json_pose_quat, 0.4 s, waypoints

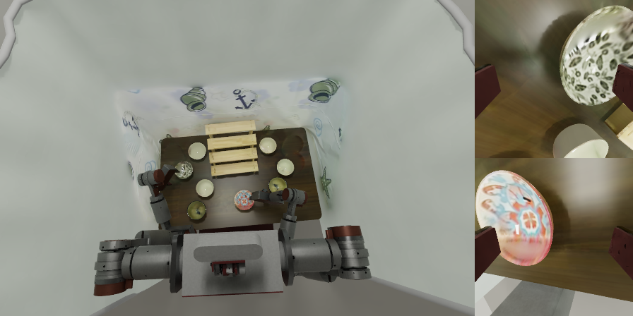R 261 -141 88, 7 39 -92, -16 -90 -40, 84. L 417 356 94, 25 -21 -94, 73 -60 33, 84. Camera 74 -34 1425, 32 0 -95, -4 -100 -1
{"right": {"position": [0.261, -0.141, 0.088], "rotation": [0.203, -0.975, 0.087, -0.019], "gripper": 0.084}, "left": {"position": [0.417, 0.356, 0.094], "rotation": [0.151, 0.892, 0.420, 0.071], "gripper": 0.084}}

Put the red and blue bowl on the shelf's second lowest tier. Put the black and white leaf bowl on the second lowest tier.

{"right": {"position": [0.260, -0.138, 0.088], "rotation": [0.207, -0.974, 0.086, -0.021], "gripper": 0.078}, "left": {"position": [0.416, 0.356, 0.094], "gripper": 0.078}}
